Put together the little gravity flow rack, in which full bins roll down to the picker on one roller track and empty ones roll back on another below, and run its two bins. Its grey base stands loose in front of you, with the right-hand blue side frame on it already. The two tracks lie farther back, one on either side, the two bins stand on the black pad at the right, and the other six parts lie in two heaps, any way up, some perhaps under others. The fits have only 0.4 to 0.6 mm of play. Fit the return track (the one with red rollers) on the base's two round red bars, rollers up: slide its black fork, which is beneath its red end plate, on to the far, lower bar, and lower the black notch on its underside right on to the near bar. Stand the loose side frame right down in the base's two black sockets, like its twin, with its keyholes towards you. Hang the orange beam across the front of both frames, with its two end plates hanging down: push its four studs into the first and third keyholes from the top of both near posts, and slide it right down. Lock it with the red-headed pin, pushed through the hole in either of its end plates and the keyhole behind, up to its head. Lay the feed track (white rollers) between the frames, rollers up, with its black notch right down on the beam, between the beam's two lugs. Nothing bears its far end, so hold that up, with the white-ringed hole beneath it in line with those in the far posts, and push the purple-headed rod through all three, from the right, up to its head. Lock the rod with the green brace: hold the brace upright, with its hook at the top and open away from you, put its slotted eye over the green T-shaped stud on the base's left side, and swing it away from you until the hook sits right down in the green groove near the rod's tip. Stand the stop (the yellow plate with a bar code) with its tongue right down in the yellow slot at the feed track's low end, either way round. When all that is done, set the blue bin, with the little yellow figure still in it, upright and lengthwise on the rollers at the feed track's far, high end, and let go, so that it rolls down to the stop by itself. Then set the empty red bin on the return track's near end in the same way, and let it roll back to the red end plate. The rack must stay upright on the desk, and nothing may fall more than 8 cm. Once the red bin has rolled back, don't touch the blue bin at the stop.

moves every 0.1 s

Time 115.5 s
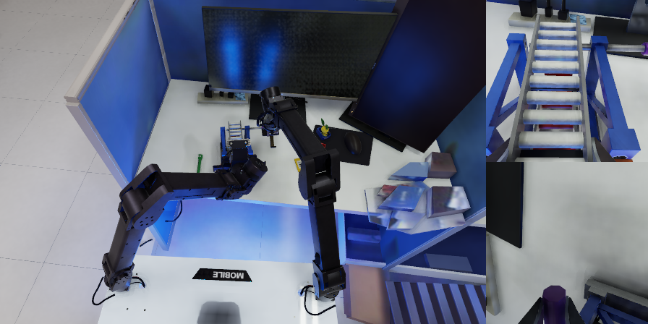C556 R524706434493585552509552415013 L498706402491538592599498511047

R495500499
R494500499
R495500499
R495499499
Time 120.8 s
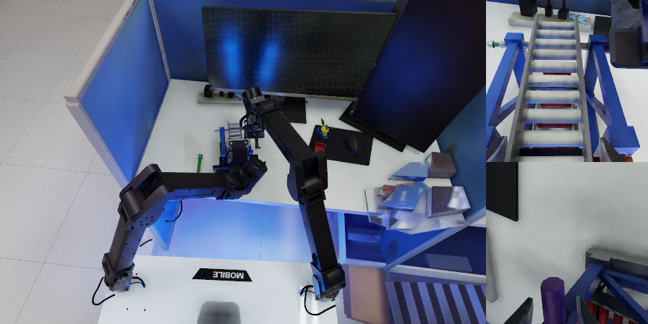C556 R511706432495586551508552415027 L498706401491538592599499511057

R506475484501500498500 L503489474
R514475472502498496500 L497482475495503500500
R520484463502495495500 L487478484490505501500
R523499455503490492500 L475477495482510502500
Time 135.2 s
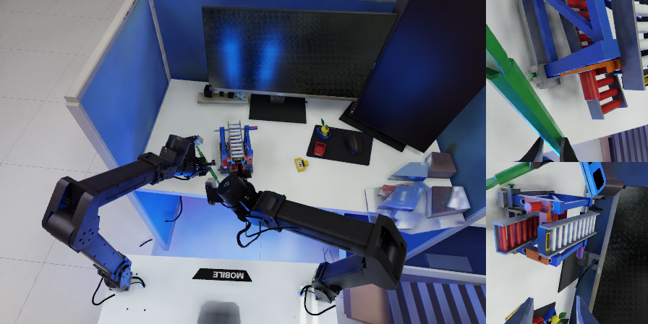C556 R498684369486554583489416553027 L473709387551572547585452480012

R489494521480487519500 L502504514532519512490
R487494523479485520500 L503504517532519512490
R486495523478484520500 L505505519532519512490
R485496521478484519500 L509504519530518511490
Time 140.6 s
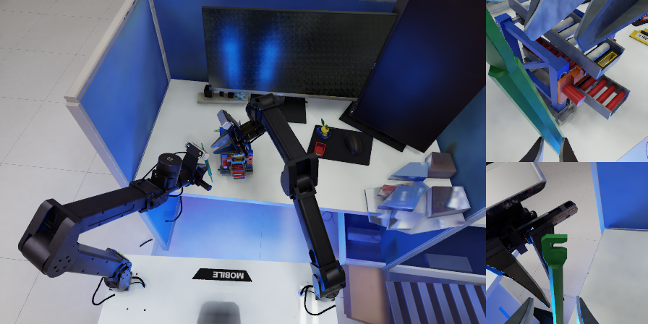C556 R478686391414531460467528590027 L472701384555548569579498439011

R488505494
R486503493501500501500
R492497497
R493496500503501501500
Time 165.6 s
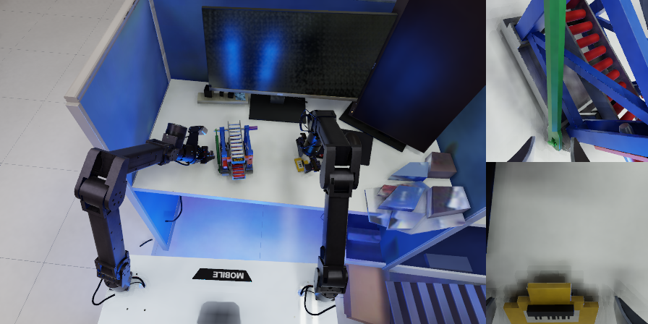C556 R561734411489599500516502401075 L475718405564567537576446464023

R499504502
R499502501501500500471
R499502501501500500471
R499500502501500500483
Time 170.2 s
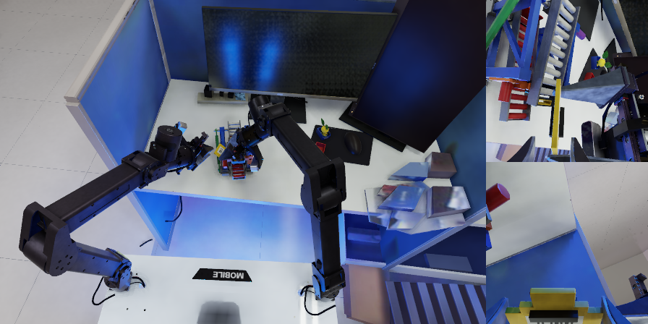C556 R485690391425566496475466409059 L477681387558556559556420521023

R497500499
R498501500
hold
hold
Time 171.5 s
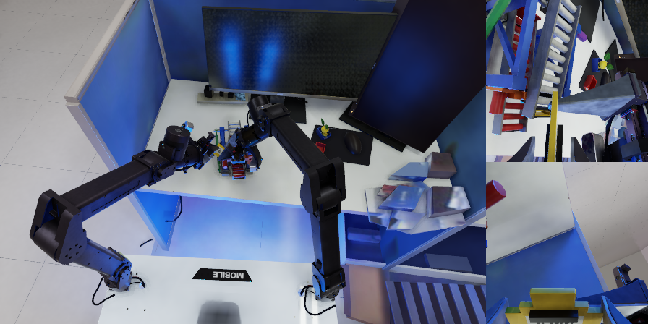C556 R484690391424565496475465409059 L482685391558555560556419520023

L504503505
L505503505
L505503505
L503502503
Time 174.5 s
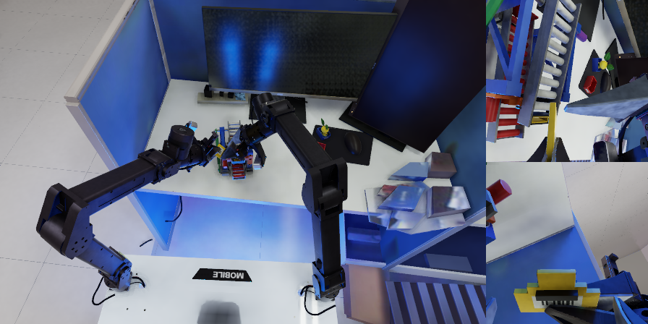C556 R489686392424565496476466409074 L484687393559555559556419519004

R520493497520486493500
R514500494529479490500
R513503494533477489500
R513505495534476489500
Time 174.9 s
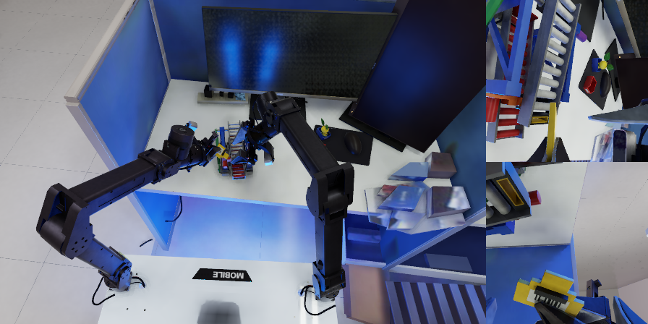C556 R493686389433574501498499400074 L484687393559555559556419519004

R513506497535475489500
R512505498536475489500 L505497501510510505497
R512504499537476489500 L510493501520521510497
R512503500537476489500 L515493501525528512497
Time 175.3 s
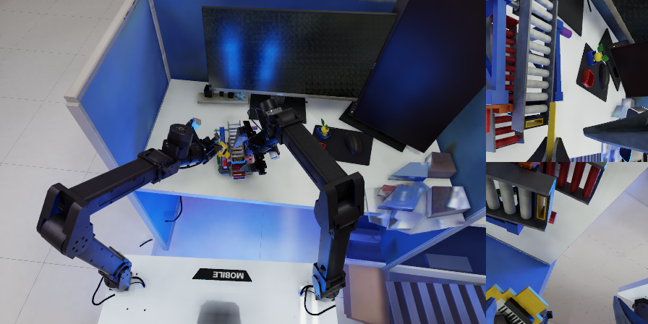C556 R497688386442580513531537413074 L486685393564550558562422498004

R512503501537476489500 L516497500526529514497
R511503501537475489500 L516499499527530514497
R511502502537475490500 L515498499528530514497
R510501502538475490500 L515500499528530514497
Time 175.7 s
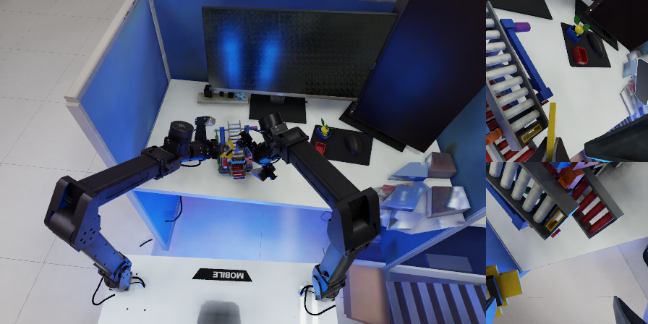C556 R501691384446579529561561449074 L491685393576544548564441451004

R510500502538476489500 L515501499528530514497
R509499502538476489500 L515503499527531513497
R510499503538476490500 L515506498527531514497
R509499503537476490500 L514510496526530514497
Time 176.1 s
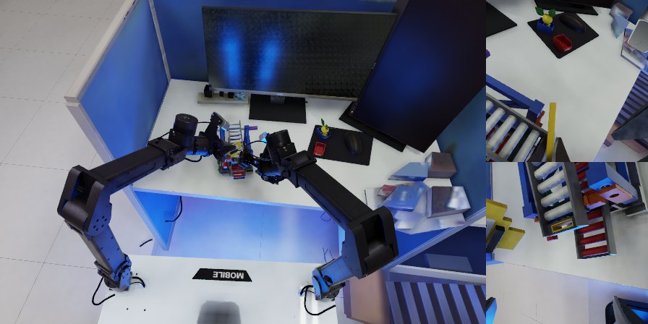C556 R504693381444570543578563499074 L495687394585542533546475415004

R509497503536477490500 L514511496526530514497
R507496503532481492500 L512514496524528513497
R505495503527484493500 L511516495521525511497
R503495503519489495500 L507516495512516507497
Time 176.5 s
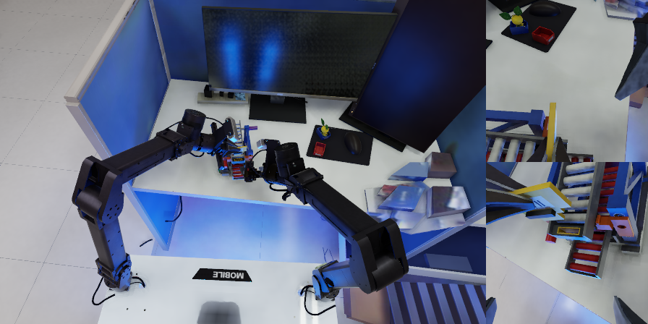C556 R507694379439561551579548537074 L499691394586547520519507402004

R503494503514493497500 L503514496504508502497
R502495503508497499500 L502510496500504500497
R501495504505499500500 L502509496499503499497
R500496504503500500500 L501507497
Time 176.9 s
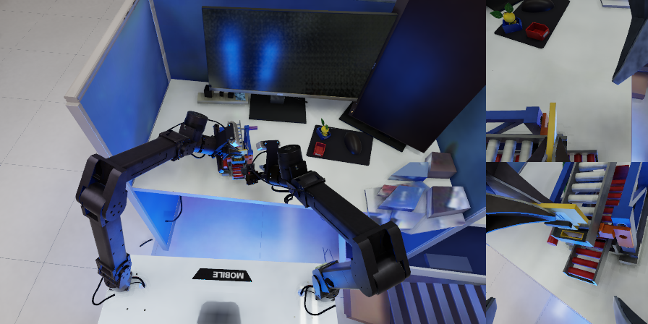C556 R507694379438558552578544544074 L499695394586548518514511402004

R501497504 L501506497
R501497504 L501504496
R501497503 L501503496
R501497503 L501502496
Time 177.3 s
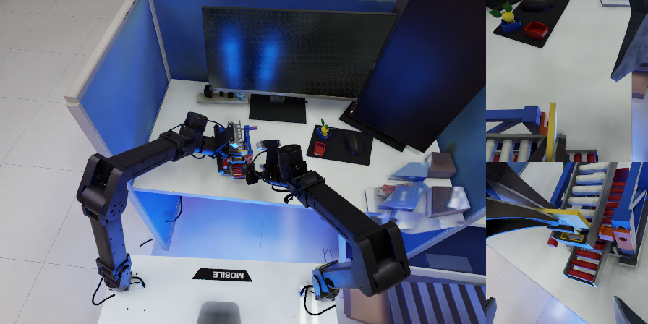C556 R507693380438558553578543545074 L499695394586548518514511402004

R501498502 L501502497
R501499502 L501502496
R500499501 L501502497
hold
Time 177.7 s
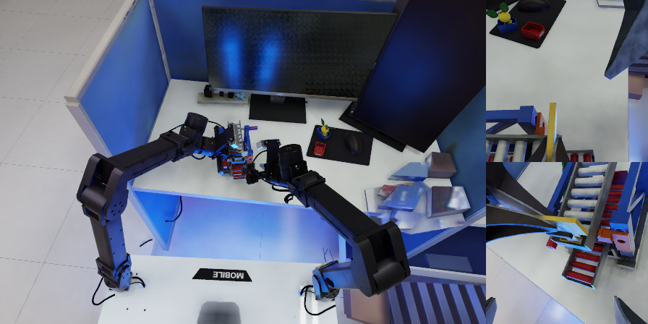C556 R508693380438557554579543545074 L499696393587547516513510401004

hold
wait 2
L500501500
L499502500
L499503500
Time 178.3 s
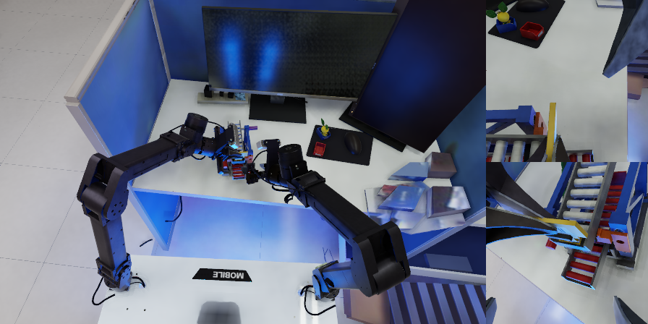C556 R508693380438557554579543545074 L499696393587547516513510401004

L499504500
L500505500
L500506501
L500507501
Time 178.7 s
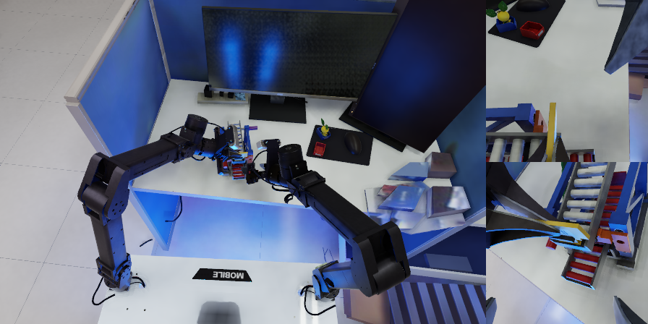C556 R508693380438557554579543545074 L499698393587547516513510401004

L499509500
L499508500
L500508500
L500505500
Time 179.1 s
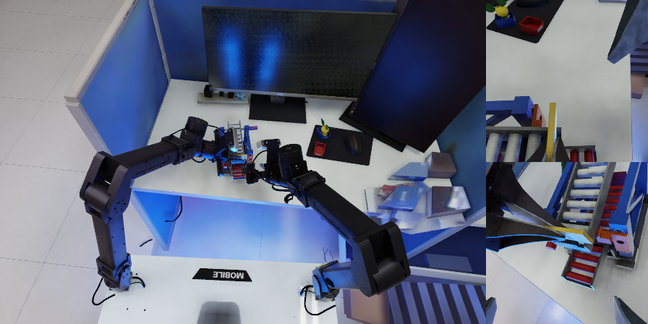C556 R508693380438557554579543545074 L499700394587547516513510401004

L500502500
L499503500
L499503500
L500502500
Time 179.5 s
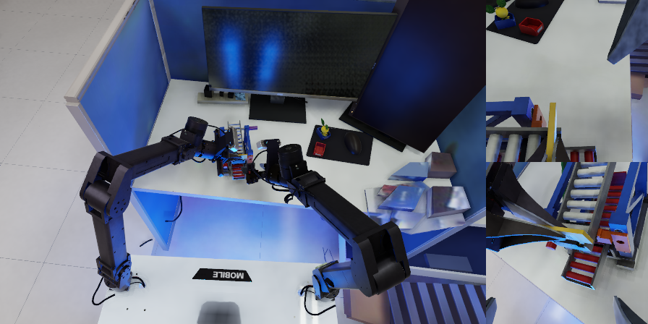C556 R508693380438557554579543545074 L499700394587547516512510401004

L500503500
L499503500
L499502500
L500502500
L499502500
L499502500
L499502500
L499502500
L499502500
L499502500
L500500500
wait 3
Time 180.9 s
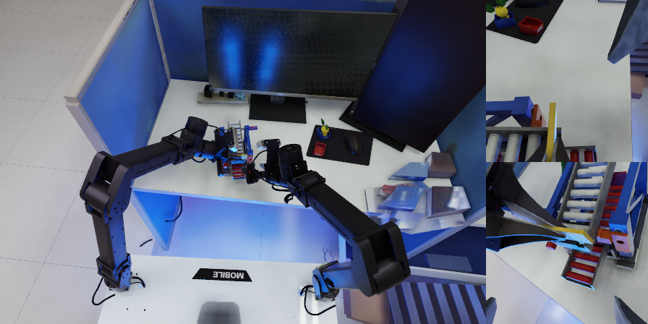C556 R508693380438557554579543545074 L499700394587547516513510401004

R522508509500500496500 L499500500500500500514
R544516519499501492500 L500500500500500500513
R553522525499500490495 L501499500501500499510
R549522526499498490495 L502494501502501498500
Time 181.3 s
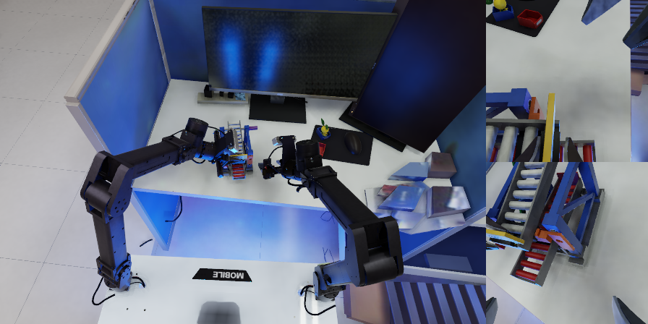C556 R524698388446563555584536541072 L499702394586549516513509401016

R547520529499498490494 L491487499502501498500
R546519531499498490500 L480482496
R545520532499498490494 L471475498501495495500
R544520533499497491500 L469474500501490493500
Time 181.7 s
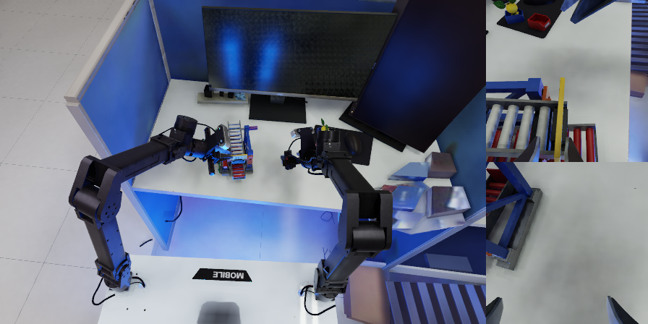C556 R542704399454570555588527540066 L492698393586547519516510402016

R544519534499498491495 L469475506501484490500
R543519535498498492500 L468477511502479488500
R542518536498498492495 L468484514502477488500
R543519537498499491500 L470487514502477488500
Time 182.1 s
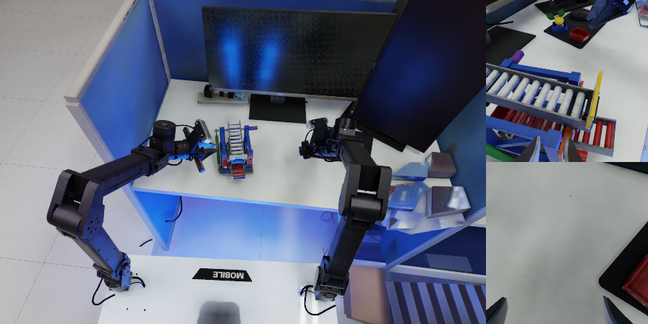C556 R560711414462575554590517539060 L480691396584537540540507409016

R542519538498499491500 L475492512502481489500
R541519539498499491500 L480495511502485491500
R539518538498499492500 L486497508502490494500
R537517537498500493500 L491496505502493496500
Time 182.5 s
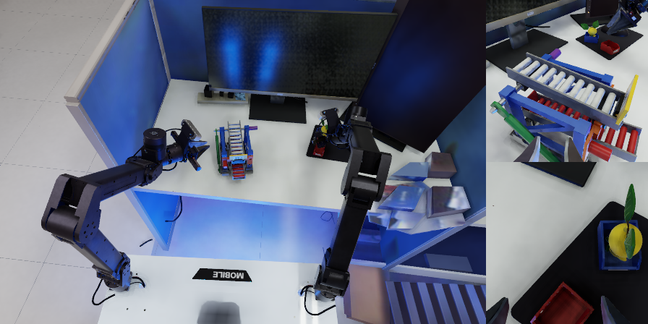C556 R577717431471579554592507539059 L472692400578529556558502419016

R529515532498500494500 L495495503502496497500
R522513526497500495500 L498495502502498498500
R513509516497499497500 L499496502
R508507508497499499500 L499496502
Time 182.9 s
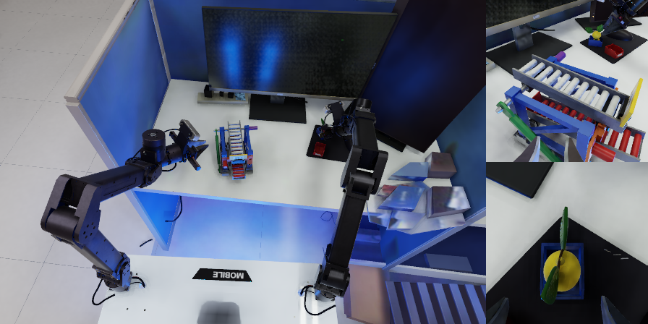C556 R588721443477582553592501539059 L472691400577527558560501420016

R503505501 L499497501
R500504498 L499497501
R499504498 L499498501
R499503498 L499498501
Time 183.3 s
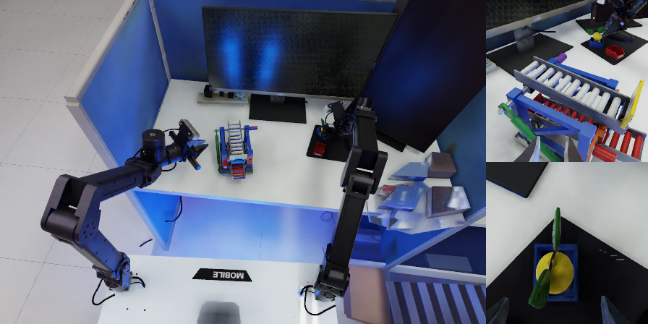C556 R588721444477582552592501539059 L471691400577526559561502420016

R499503498
R499503498
R499503498
hold
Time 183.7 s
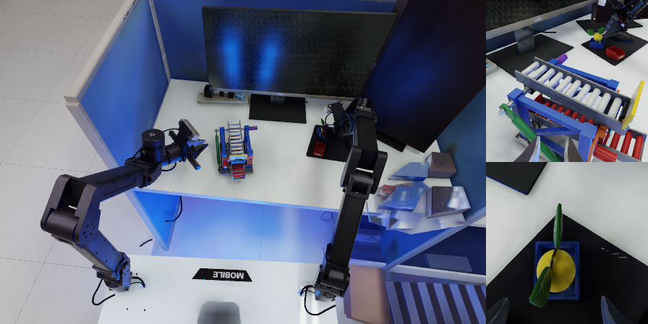C556 R588722443477583552592501539059 L471691401577526559561502421016

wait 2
R497510505
R494520512
R494522513
R494516512
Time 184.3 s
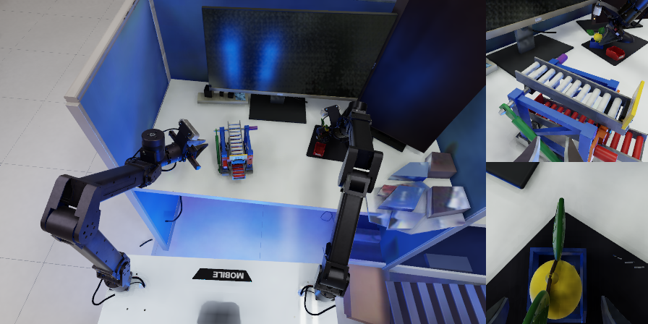C556 R587729446476583550592503540059 L471691401576526559561502421016

R497507511
R499504509
R500502505
R500500504
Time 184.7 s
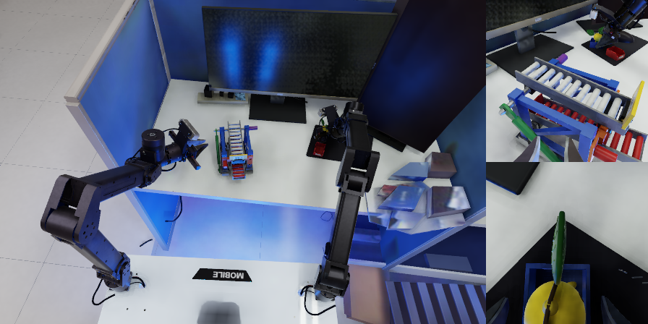C556 R586732448476583551592502540059 L471691401576526559561502421016

R500499503501501500466
R500499502501501500466
R500499502500501500480
R500499501500501500488
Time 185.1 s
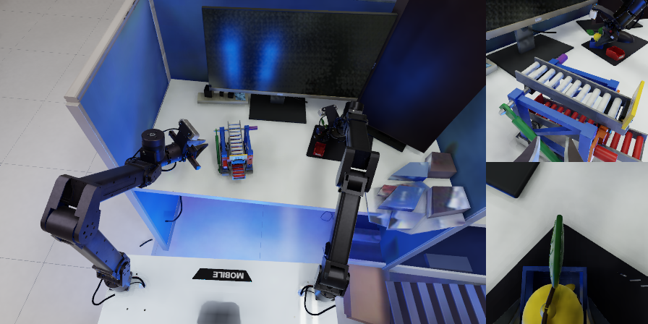C556 R586732449476583551592502540037 L471691401576526559561502421016

R500500501500501500488
R500499501500500500488
R500488500
R500477500
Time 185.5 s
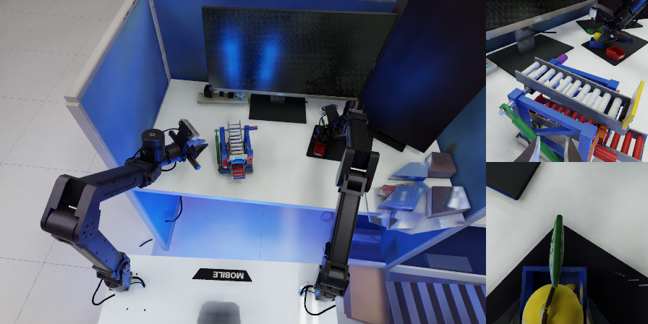C556 R586730449476583551592502539037 L471691401576526559561502421016

R500470500
R500466500
R500477499
R501489498
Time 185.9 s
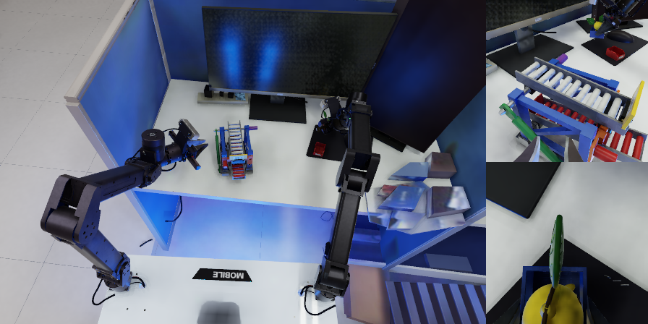C556 R586721449476583551592502539037 L471691401576526559561502421016

R501496498
R501496499
R501495500
R501495500
R501495500
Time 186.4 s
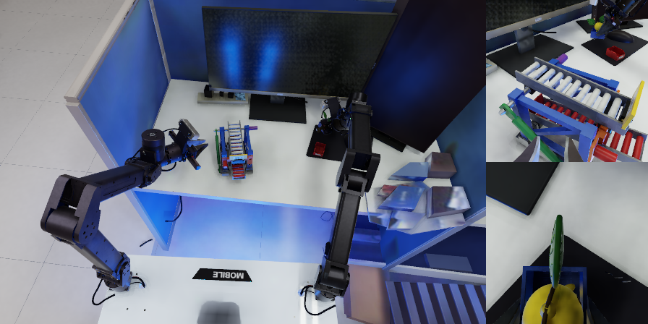C556 R586722449476583550592503539037 L471691401576526559561502421016

R501495501
R500496501
hold
hold
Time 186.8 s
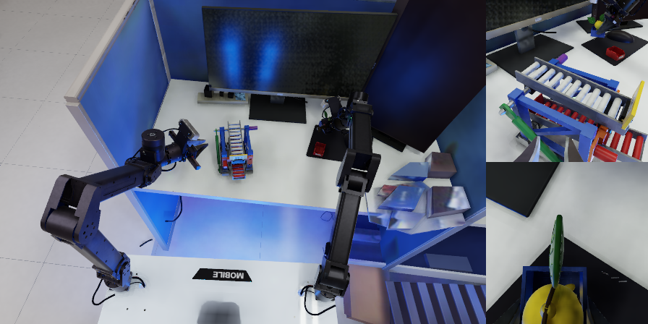C556 R586721449476583551592502539037 L471691401576526559561502421016

hold
R487493496501501500490
R474486493501502500490
R466480494503503500490
R475487498503502500490
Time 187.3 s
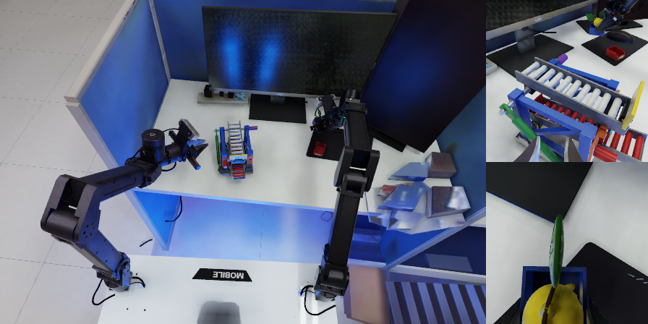C556 R576715446476582552592503539037 L471691401576526559561502421016

R479491497501503499490
R479492493500505499490
R470488492501505499490
R476490497502502500490
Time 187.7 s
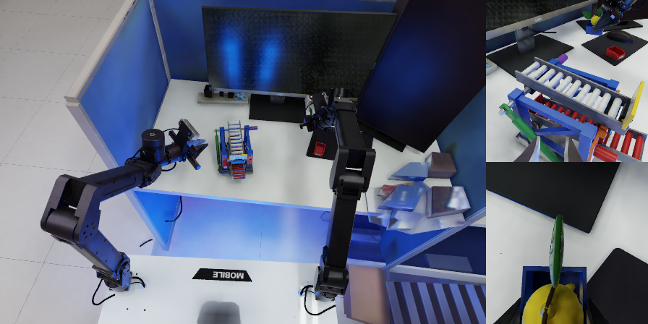C556 R566710444478582553593502536037 L471691401576526559561502421016

R479492496502503500490
R478493493501505500490
R469488492501505499490
R476490497502503500490
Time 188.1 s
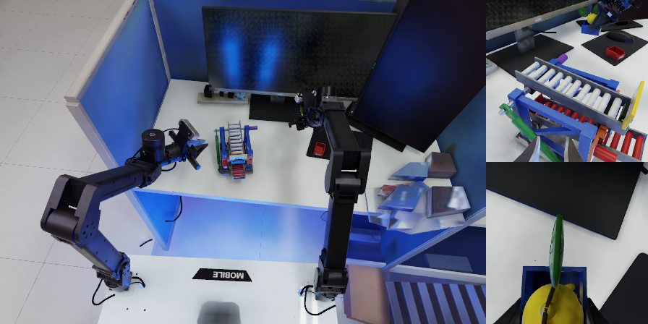C556 R556706441479581555594502533037 L471691401576526559561502421016

R479492496501503500490
R478493493501505499490
R469490491501505499490
R476492495502503500490
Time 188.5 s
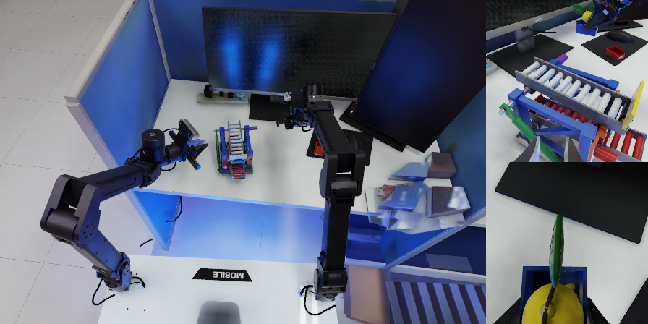C556 R547702439481580556595502530037 L471691401576526559561502421016

R480493496501504500490
R478493494501505499490
R467490491501504499490
R476494494
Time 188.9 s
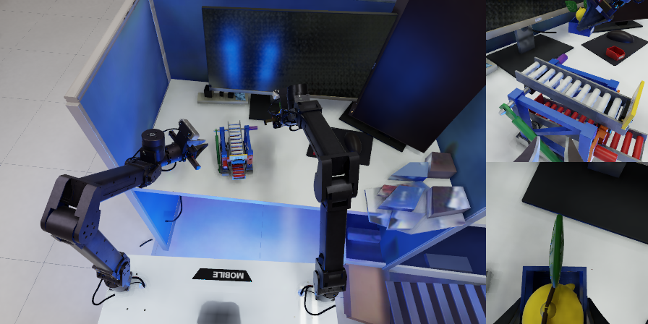C556 R534698436481579558596502528037 L471691401576526559561502421016

R481496494500504500490
R479493494501506499490
R468489491502505499490
R475492494501503500490
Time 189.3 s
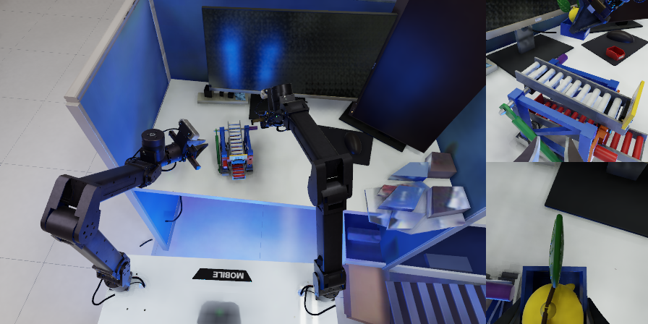C556 R525696434483579559597502525037 L471691401576526559561502421016

R480493495501504500490
R479493494501506499490
R468492491501505499490
R476495494501504500490
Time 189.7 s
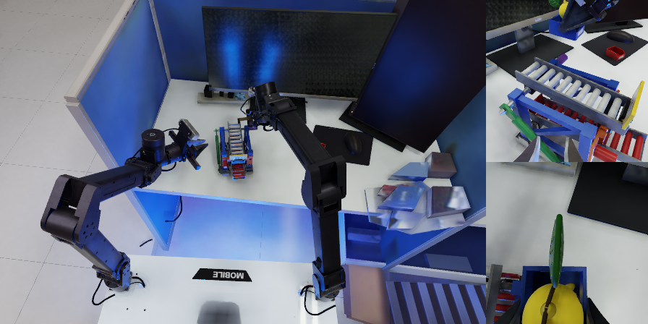C556 R514691431484578561597502523037 L471691401576526559561502421016

R480499495500505499490
R478500495500506498490
R468498492501505498490
R477500494500504499490
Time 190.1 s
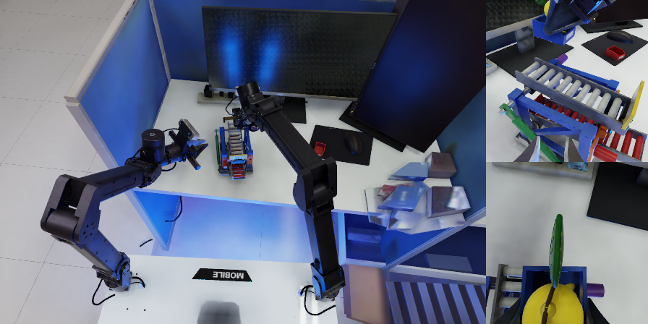C556 R503687428485577563598503520037 L471691401576526559561502421016

R482504495500505499490
R483505497501506498490
R479505496501504498490
R484505496500503499490
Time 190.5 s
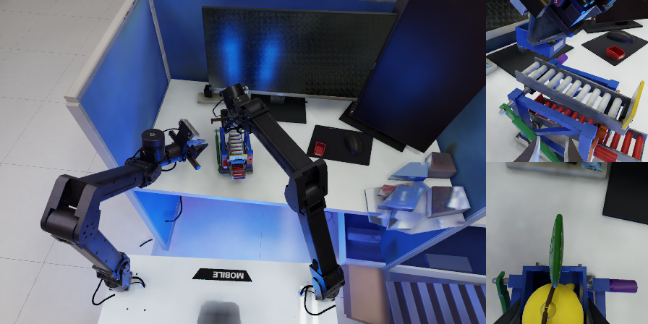C556 R493687426486576563598503517037 L471691401576526559561502421016

R496511501500503498490
R504516505500503498490
R503518505501503498490
R502514505501502498490
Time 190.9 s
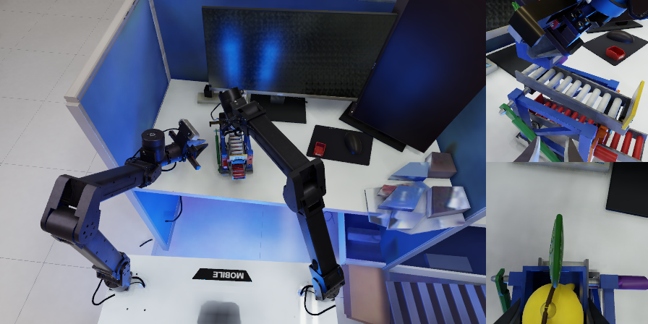C556 R493690426488577563599503516037 L471691401576526559561502421016

R502510505
R502510505
R502512504
R501512505
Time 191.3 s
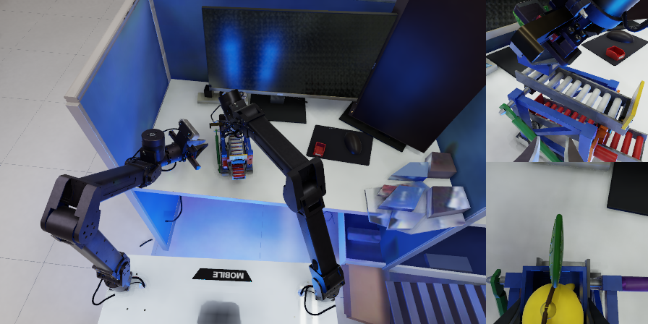C556 R493693426488577563599503516037 L471691401576526559561502421016

R502512505
R502510504
R502508503
R502506504
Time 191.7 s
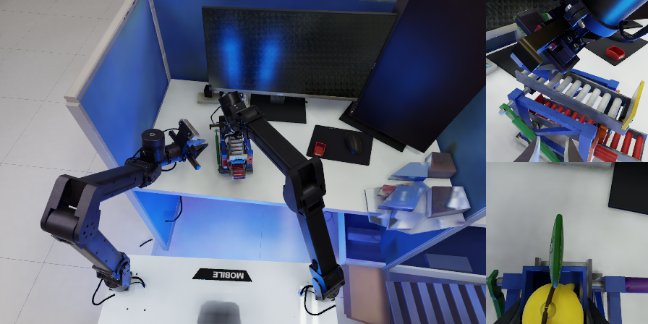C556 R492695426488577563599503516037 L471691401576526559561502421016

R502506504
R502506503
R502505503
R502504502
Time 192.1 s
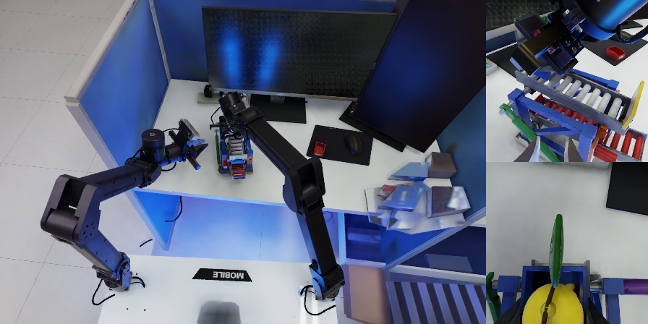C556 R493695427489576563599502515037 L471691401576526559561502421016

R501503502
R501501501
hold
hold
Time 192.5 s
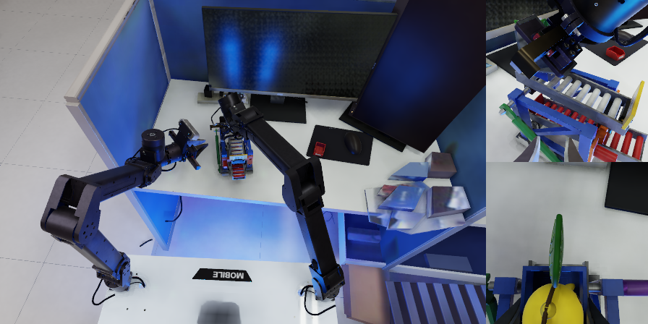C556 R493696427490576564599501514037 L471691401576526559561502421016

hold
R500500500
R500501500
R500503500
R500504500
R500505500
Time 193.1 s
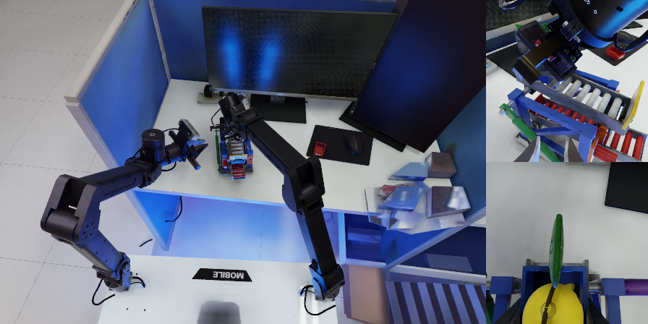C556 R493698427490577563599501514037 L471691401576526559561502421016

R500505501
R500503501
hold
hold
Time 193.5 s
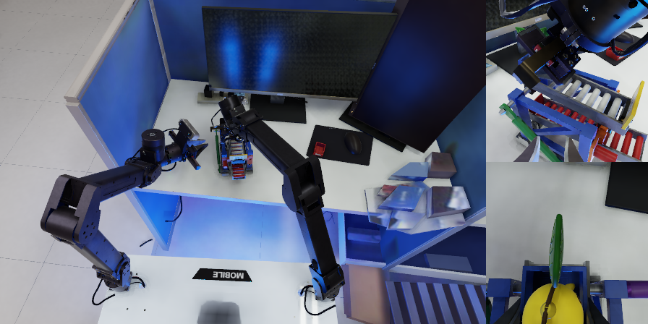C556 R493698427490576564599501514037 L471691401576526559561502421016

hold
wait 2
R500500499499500500508
R499500500
R499499500500500500514
